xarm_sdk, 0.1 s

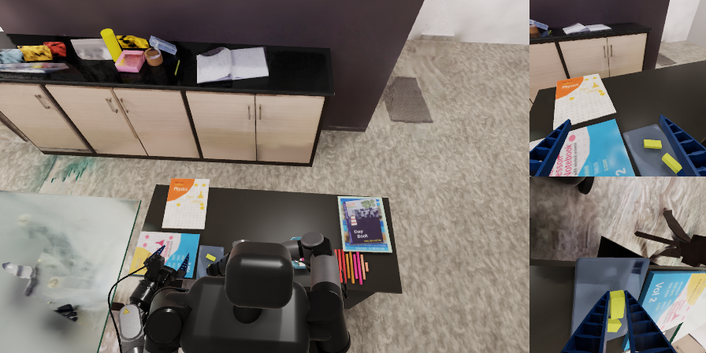R 215 182 44, -1 50 -86, -28 83 49, 18. L 247 312 206, 93 -27 -26, -28 -96 1, 101. Camera -110 -42 1379, 53 1 -85, 5 -100 1
right.set_servo_cartesian([214.8, 182.2, 44.3, 150.6, 7.6, -165.7])
right.set_gripper_position(148)
left.set_servo_cartesian([247.1, 312.3, 205.6, 176.8, -75.2, -12.9])
left.set_gripper_position(850)

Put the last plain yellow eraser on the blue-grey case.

right.set_servo_cartesian([214.0, 182.0, 38.6, 150.7, 7.4, -165.7])
right.set_gripper_position(23)
